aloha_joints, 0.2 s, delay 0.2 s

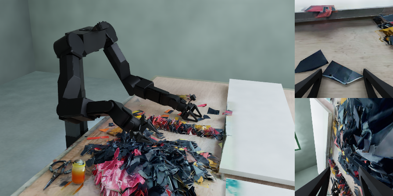R joints -29 39 -1 -73 -95 -43 52, 550 -451 141, 73 33 -60, -54 -25 -80, 50. L joints 30 -4 -26 58 17 13 -21, 629 113 12, 88 -10 -47, -11 -99 0, 71. Camera 980 -1734 812, -32 88 -34, 94 34 0
[0.518, -0.066, -0.447, 1.007, 0.300, 0.225, -0.374, 0.71, -0.512, 0.679, -0.014, -1.269, -1.654, -0.743, 0.903, 0.50]

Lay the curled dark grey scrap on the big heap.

[0.507, -0.072, -0.448, 1.080, 0.292, 0.245, -0.460, 0.31, -0.447, 0.617, -0.002, -1.430, -1.670, -0.752, 0.909, 0.50]
